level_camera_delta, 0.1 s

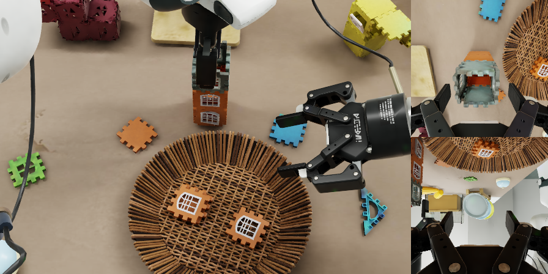R 98 687 388, -91 42 4, -4 0 -100, 72. L 3 726 554, -2 100 1, -7 1 -100, 87. Camera 867, 0 86 51, 100 0 0

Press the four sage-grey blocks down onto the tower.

R500500500500500500501 L505503501499499499501
